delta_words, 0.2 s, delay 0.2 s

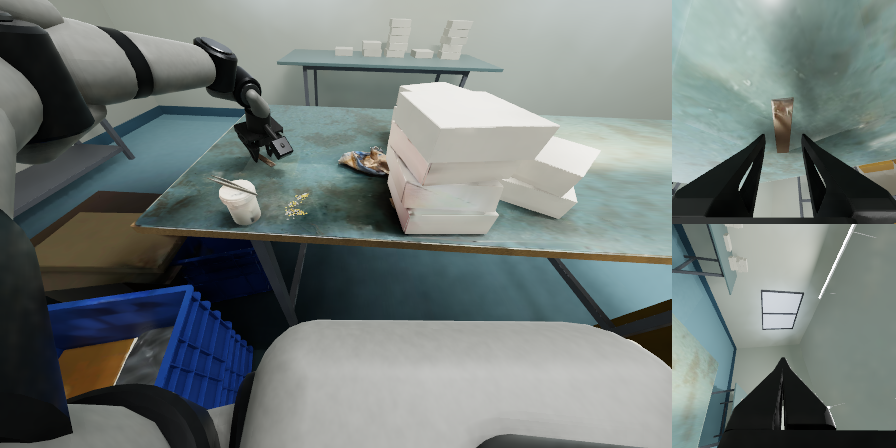R 508 -169 525, 45 -23 87, -16 -97 -17, 0. L -206 291 542, -21 96 21, -69 1 -73, 43. Base. Camera 304, 1 73 69, 100 -2 0

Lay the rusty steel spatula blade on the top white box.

R right 0 tipaway 0 L left 2 tipaway 0 close 26 B500500500
